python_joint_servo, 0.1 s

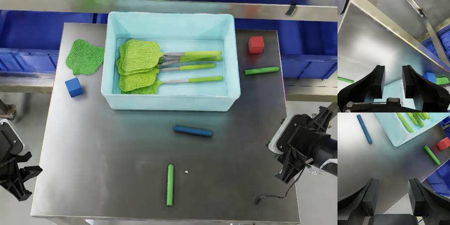R joints -3 63 -48 26 48 -78, 287 -240 149, 54 30 -79, 78 -53 34, 42. L joints 24 67 -40 -31 61 87, 228 286 78, 32 -35 -88, 75 66 1, 28. Camera 16 9 842, 41 -2 -91, 2 -100 3
right.servo_j([-0.060, 1.103, -0.841, 0.461, 0.844, -1.356])
right.gripper.move(0.042)
left.servo_j([0.422, 1.164, -0.695, -0.548, 1.072, 1.517])
left.gripper.move(0.028)

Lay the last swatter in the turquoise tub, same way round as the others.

right.servo_j([-0.200, 1.019, -0.741, 0.653, 0.898, -1.359])
right.gripper.move(0.048)
left.gripper.move(0.027)
